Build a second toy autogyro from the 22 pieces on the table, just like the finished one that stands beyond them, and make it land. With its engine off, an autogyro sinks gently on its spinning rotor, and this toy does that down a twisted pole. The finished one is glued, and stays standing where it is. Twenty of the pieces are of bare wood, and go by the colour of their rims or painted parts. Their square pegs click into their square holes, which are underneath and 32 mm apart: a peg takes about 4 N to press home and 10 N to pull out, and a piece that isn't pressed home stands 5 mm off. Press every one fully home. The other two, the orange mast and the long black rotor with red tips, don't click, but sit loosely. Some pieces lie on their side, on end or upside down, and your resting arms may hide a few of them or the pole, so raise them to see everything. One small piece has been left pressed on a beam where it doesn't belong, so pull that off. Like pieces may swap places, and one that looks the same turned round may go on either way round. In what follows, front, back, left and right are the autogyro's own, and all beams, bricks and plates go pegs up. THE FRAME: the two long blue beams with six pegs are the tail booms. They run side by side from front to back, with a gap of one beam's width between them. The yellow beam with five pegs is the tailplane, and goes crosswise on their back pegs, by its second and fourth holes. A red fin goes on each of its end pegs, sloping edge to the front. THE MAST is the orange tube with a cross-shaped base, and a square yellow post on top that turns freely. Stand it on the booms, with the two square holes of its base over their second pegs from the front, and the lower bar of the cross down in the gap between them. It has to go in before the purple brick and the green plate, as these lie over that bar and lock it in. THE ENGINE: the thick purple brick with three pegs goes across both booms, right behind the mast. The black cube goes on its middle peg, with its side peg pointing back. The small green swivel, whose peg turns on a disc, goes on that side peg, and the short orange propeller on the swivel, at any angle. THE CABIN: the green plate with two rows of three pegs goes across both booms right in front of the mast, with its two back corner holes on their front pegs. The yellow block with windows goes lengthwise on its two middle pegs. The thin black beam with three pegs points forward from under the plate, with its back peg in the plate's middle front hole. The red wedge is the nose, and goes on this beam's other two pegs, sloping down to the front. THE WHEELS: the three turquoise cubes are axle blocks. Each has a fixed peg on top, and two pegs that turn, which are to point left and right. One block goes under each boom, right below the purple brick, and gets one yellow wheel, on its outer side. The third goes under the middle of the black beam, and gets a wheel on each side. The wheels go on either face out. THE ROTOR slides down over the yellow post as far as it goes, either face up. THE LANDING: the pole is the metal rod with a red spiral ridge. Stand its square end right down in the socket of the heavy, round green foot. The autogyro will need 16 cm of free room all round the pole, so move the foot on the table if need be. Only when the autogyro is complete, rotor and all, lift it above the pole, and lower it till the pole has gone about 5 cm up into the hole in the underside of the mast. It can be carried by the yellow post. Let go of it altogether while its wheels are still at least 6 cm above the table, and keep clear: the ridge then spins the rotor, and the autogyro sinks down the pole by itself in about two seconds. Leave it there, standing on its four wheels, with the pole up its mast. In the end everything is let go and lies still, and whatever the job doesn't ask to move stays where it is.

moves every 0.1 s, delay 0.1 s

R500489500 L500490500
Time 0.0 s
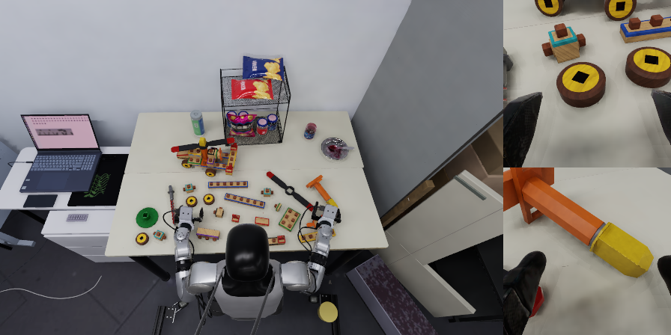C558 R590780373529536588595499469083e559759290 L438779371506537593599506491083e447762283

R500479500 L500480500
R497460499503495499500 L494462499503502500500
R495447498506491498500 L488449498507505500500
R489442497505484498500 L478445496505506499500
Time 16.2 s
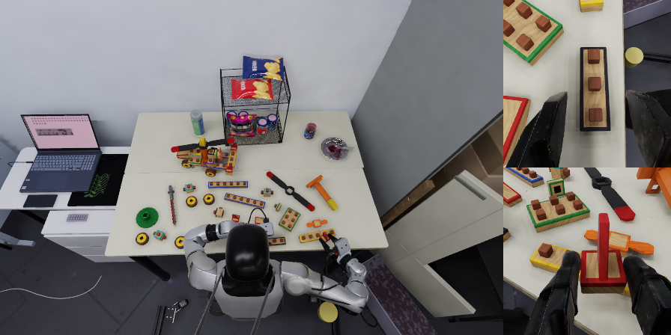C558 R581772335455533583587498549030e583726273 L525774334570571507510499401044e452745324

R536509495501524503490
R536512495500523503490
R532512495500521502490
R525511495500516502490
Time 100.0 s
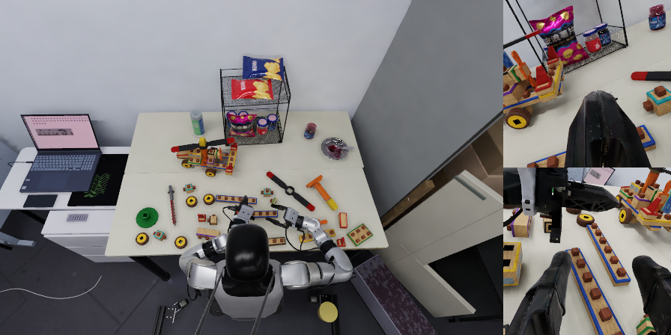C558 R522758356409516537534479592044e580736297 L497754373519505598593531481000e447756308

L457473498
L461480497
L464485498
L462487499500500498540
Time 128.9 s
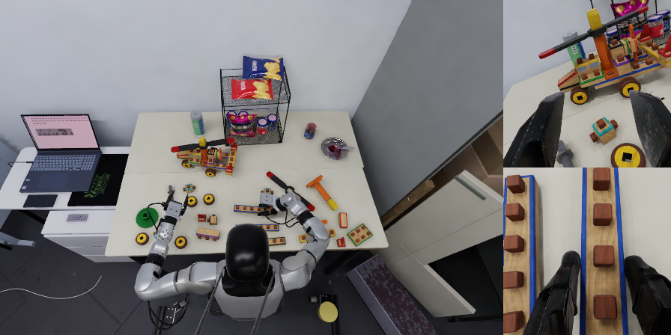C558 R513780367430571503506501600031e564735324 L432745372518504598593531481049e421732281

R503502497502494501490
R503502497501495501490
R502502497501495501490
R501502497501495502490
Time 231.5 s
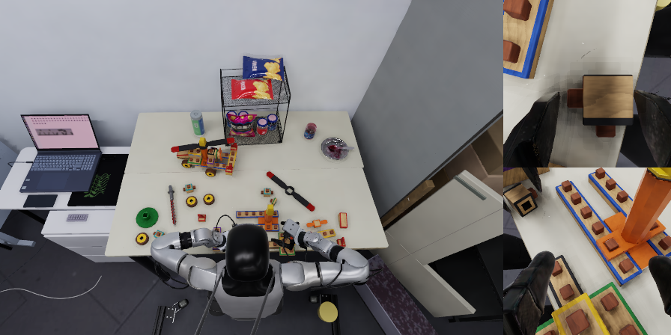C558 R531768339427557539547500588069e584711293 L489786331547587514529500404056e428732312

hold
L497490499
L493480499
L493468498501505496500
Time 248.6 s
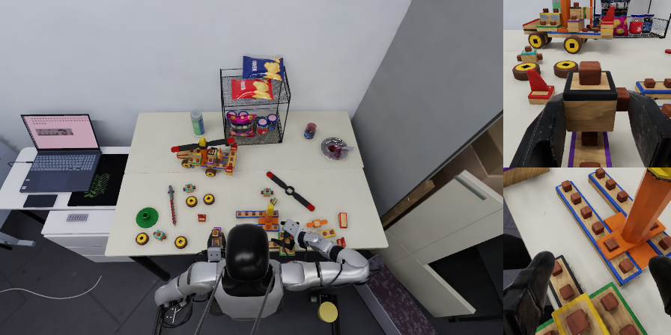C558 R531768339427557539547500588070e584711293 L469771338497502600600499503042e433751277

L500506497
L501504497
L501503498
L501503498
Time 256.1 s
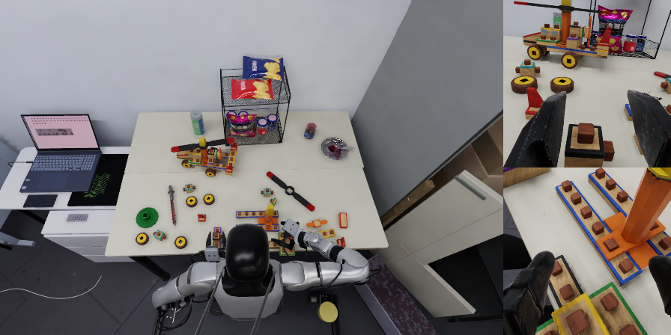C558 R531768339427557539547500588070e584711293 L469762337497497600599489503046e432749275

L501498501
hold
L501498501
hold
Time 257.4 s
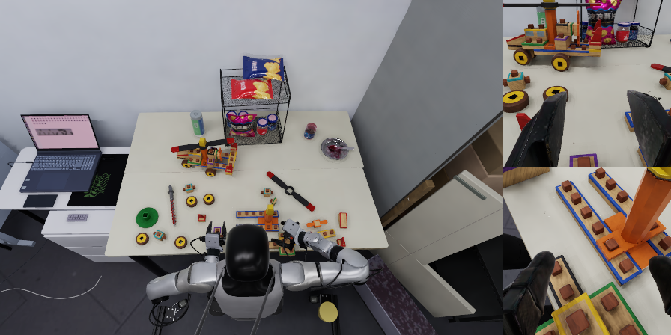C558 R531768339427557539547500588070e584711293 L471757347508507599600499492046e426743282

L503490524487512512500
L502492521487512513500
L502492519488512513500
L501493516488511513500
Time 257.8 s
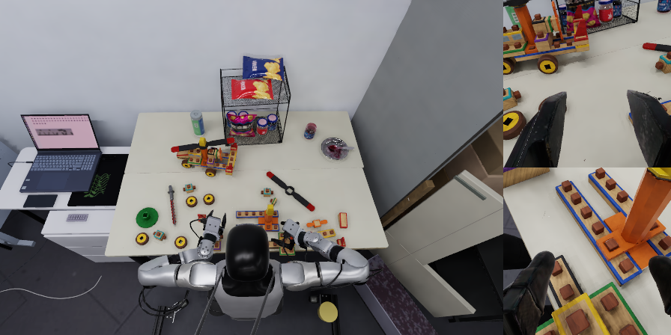C558 R531768339427557539547500588070e584711293 L472753355521524595596513475046e421731292

L500494514488511512500
L499495512488511513500
L498495512488511513500
L496496511488511514500
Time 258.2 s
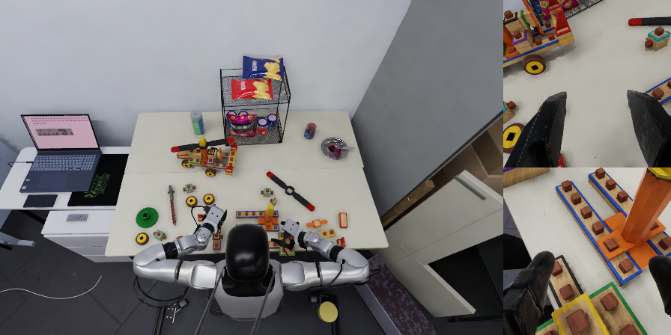C558 R531768339427557539547500588070e584711293 L473752359531542585588522457046e420720297

L494497510488510514500
L493498508488510514500
L493498508489509514500
L493498506489510513500
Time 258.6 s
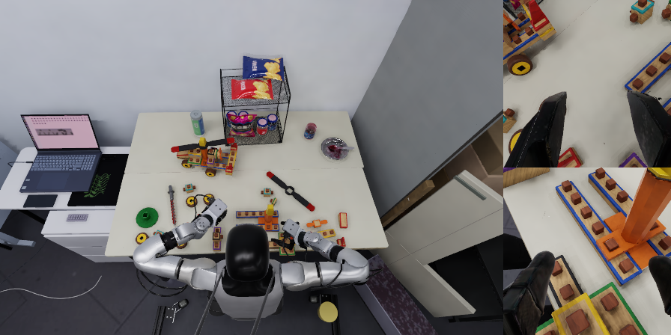C558 R531768339427557539547500588070e584711293 L474752360536560571574527439046e421715302

L492498505489509513500
L490499503489509514500
L491499502489509514500
L490500501490509514500
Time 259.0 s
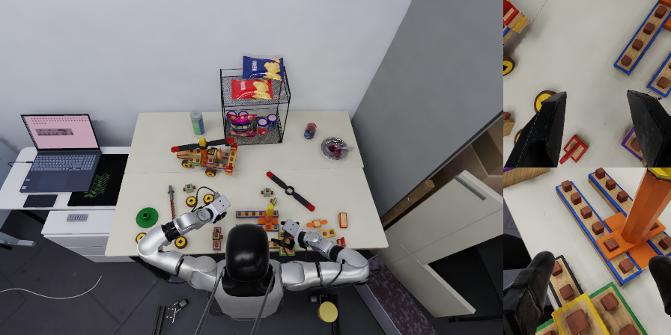C558 R531768339427557539547500588070e584711293 L474753359536576554558527423046e424714308

L490500500490509514500
L490500499491509514500
L491499498491509513500
L492501495491509513500
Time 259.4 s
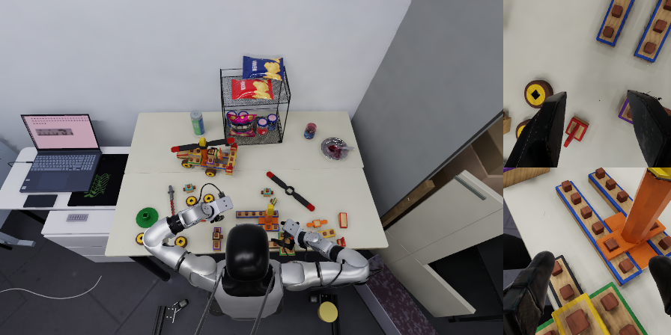C558 R531768339427557539547500588070e584711293 L473755355529589536540522411046e427712315

L493502494492509513500
L493504490492509513500
L493505487492510513500
L494507483491511513500
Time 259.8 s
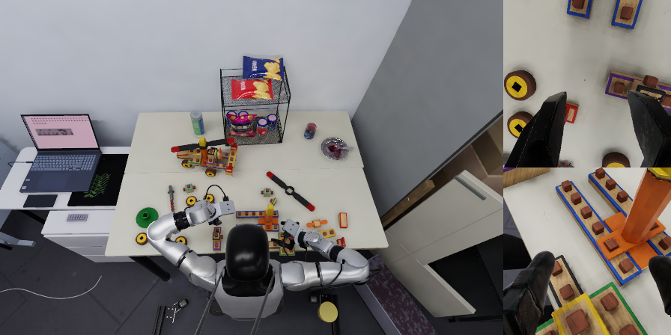C558 R531768339427557539547500588070e584711293 L471759349518597518524514404046e430710319

L495507483492510512500
L497504489496506508500
L497502493498504505500e504489502
L499500495500503503500e503489501
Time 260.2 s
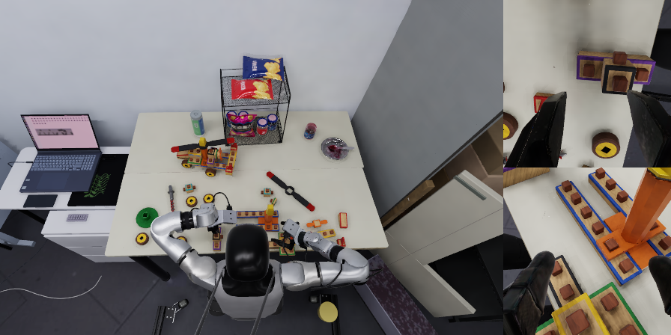C558 R531768339427557539547500588070e584711293 L469763342506600505510504401046e433708321

L500501493498502502500
L500502493498501502500
L501500497500501502500
L501499499501501501500
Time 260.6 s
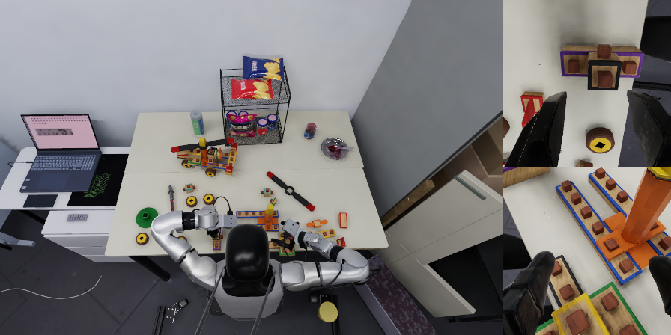C558 R531768339427557539547500588070e584711293 L469765337502600501505501400046e433706322

L501499499501501501500e503490501
L502498500501501501500e504488500
L502499499
L502499501
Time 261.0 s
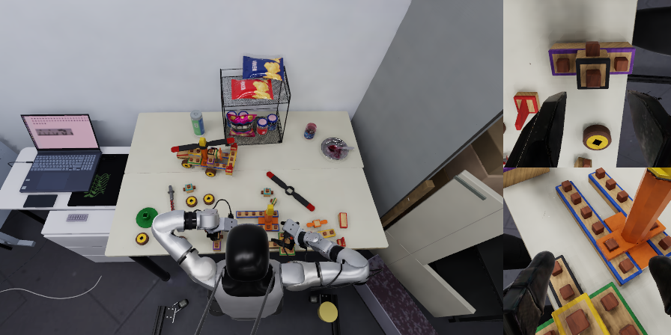C558 R531768339427557539547500588070e584711293 L468766335498600499502499400046e434705322

L503497505
L503496506
L503496507
L503495507
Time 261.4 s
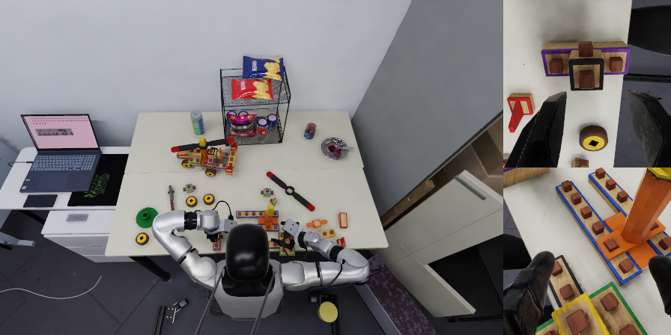C558 R531768339427557539547500588070e584711293 L468766334498600498502498400046e435705322

L503495507
L503496506
L502497505
L501498504
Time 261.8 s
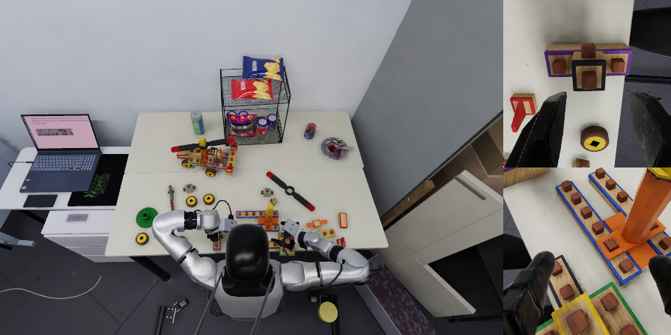C558 R531768339427557539547500588070e584711293 L468766334499600499502499400046e435704322

L500498502
L500499501
hold
hold
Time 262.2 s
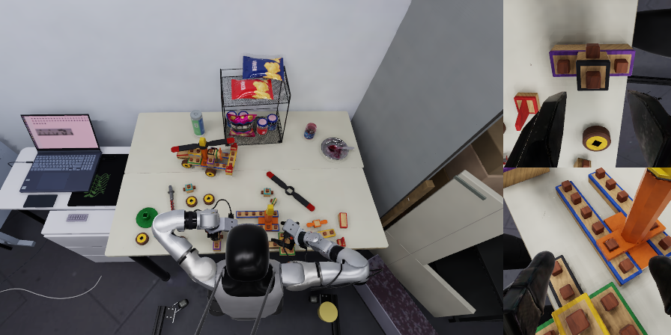C558 R531768339427557539547500588070e584711293 L469765335499600500503500400046e435704322

L500507501
L500513502499500501500
L500520502
L499523503
L499522501
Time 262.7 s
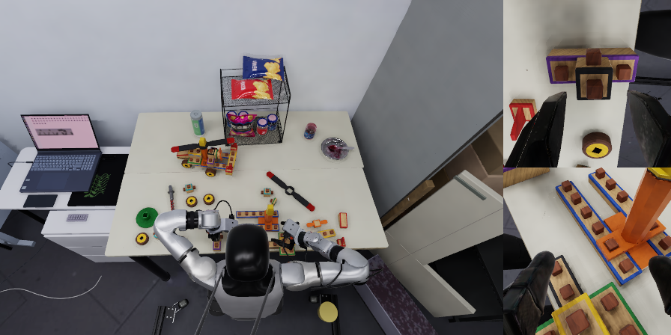C558 R531768339427557539547500588070e584711293 L469770335499600499503499400046e435707324

L499519501
L499513501e503501503
L499510501e503498502
L499506499
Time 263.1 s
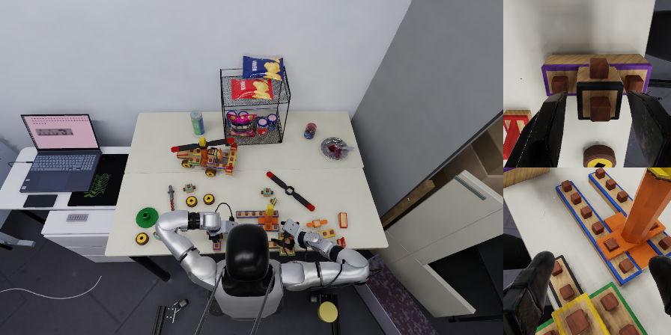C558 R531768339427557539547500588070e584711293 L469775336499600500503500400046e436710325

L500505496
L500503497
L500502497
L499502497499500500460
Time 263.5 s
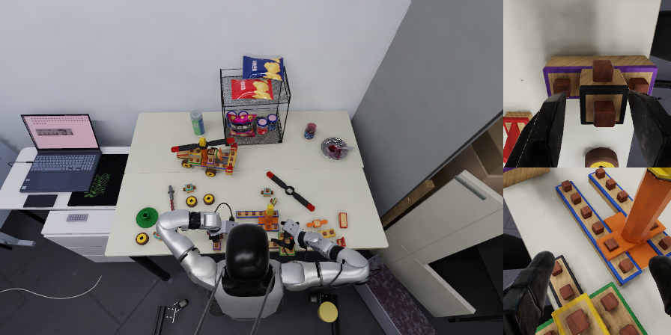C558 R531768339427557539547500588070e584711293 L469776336499600500503500400046e436709325

L499502497499500500460
L500501498500500500468
L500501498500500501470
L499501498500500501470
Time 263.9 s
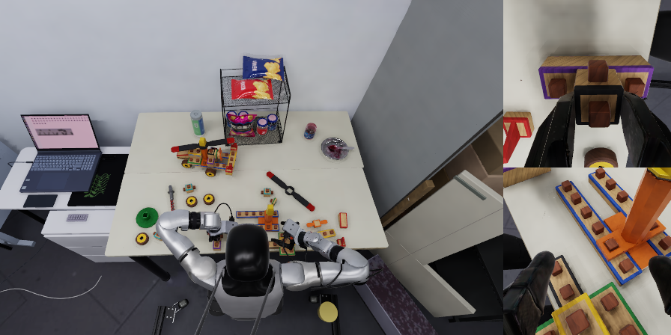C558 R531768339427557539547500588070e584711293 L469776336499600500503500400030e436709325

L499501499499500500470
L499491499
L500480499
L500471502501509501490
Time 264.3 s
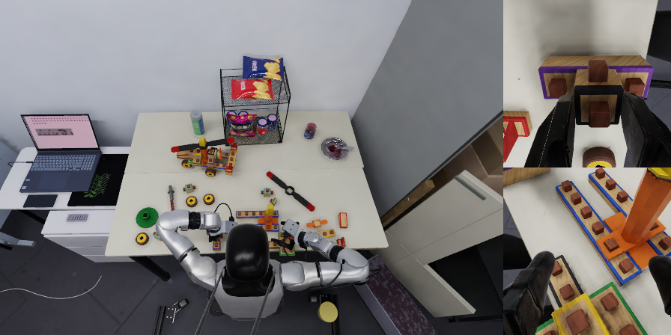C558 R531768339427557539547500588070e584711293 L469775336498600500504500400031e436708324

L502469503501517500490
L501473507502524501490
L501477506501525501490
L501481507501525501490
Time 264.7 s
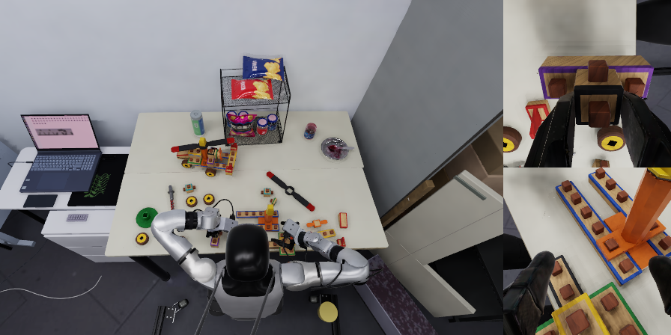C558 R531768339427557539547500588070e584711293 L469765337498600500485499401031e435701321

L501484507501525501490
L501486507501525501490
L501487509502524500490
L501488510502524500490
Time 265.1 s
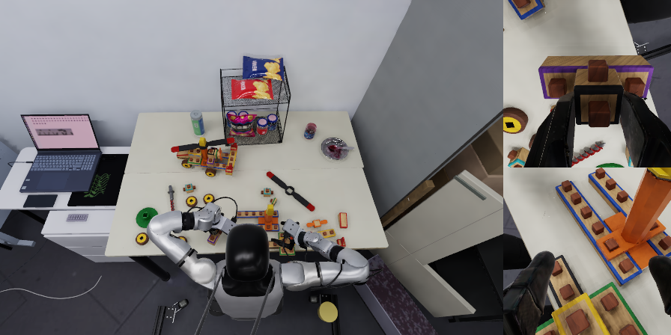C558 R531768339427557539547500588070e584711293 L469760338498600499457498410031e434697318

L501489510502524500490
L501490510503524500490
L501491510503524500490
L501493510503524501490
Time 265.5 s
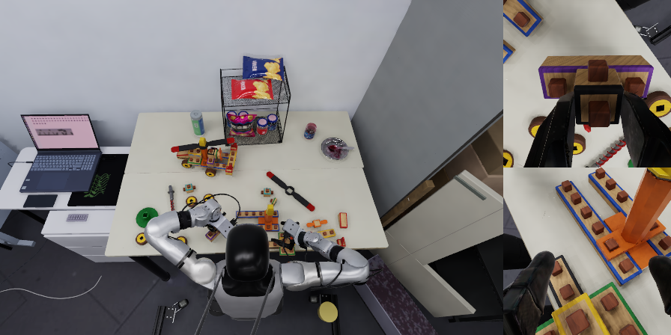C558 R531768339427557539547500588070e584711293 L469758339498600499433498426031e432697316

L501494510502524501490
L501496509502524500490
L502497509502524500490
L503498509502524500490
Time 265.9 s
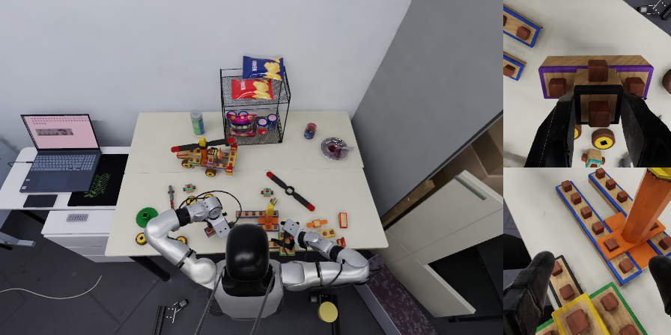C558 R531768339427557539547500588070e584711293 L469757342498600501415499448031e432698316

L502499509502524500490
L502500509502524499490
L502501509502524499490
L503502509502524499490
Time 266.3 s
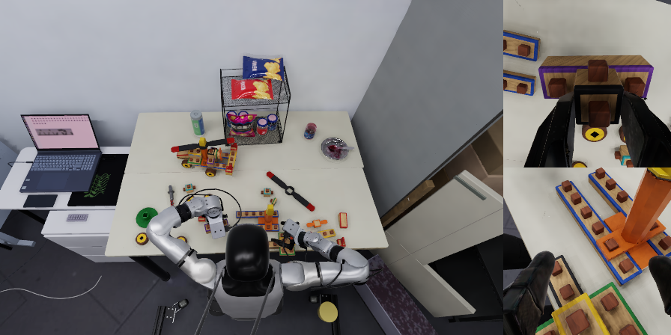C558 R531768339427557539547500588070e584711293 L469758343498600501403498475031e433699318

L503503509502523500490
L503505509502523500490
L503507509502523499490
L502509509502523499490
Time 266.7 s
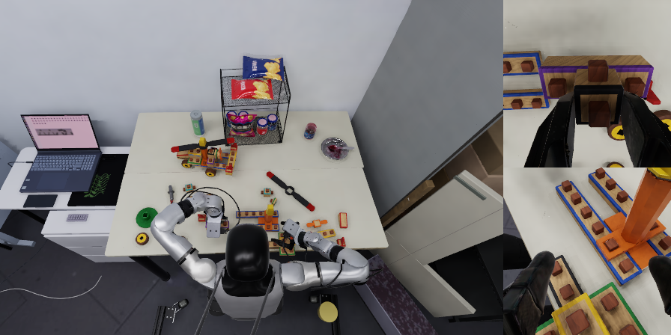C558 R531768339427557539547500588070e584711293 L470761345498600501400498503031e435701322

L502511510502523499490
L503514510502524499490
L502516511502523500490
L501509509502515500490
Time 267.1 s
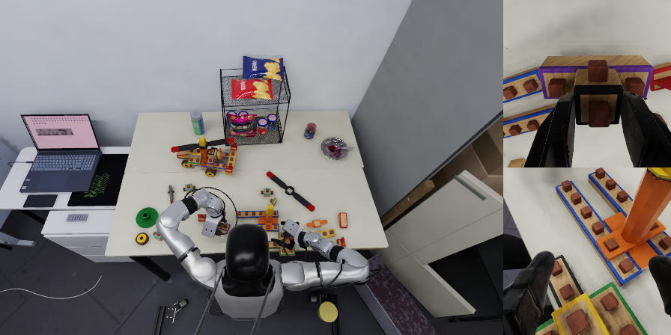C558 R531768339427557539547500588070e584711293 L470767346499600500405499532031e438705325

L501507508503508500490
L502508506502505499490
L503510505502504499490
L503507506502503499490
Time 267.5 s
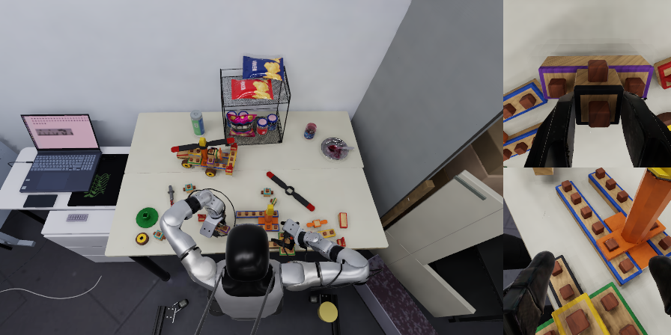C558 R531768339427557539547500588070e584711293 L470772347499600501410499543031e439708327

L503505506502503499490
L503504506502503498490
L503504506502502499490
L503504506502502499490
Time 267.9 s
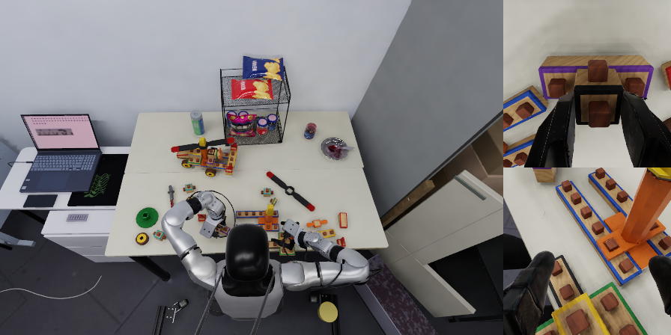C558 R531768339427557539547500588070e584711293 L470776348499600501411499546031e440711328

L503503505e500507501
L503501504e499506500
L503501504
L503501503
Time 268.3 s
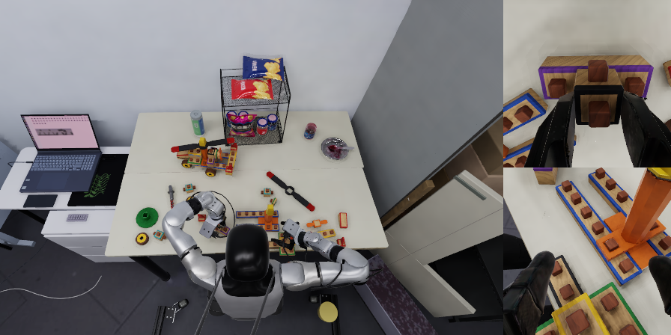C558 R531768339427557539547500588070e584711293 L470776348499600501413499549031e440712328

L503501503
L503500503
L503501503
L503501503
L503501503
L503501503
L503500503
L503501503
L503501503
L503501503
L503501503502499499515
L503501503502499499515
L503500503501500499513
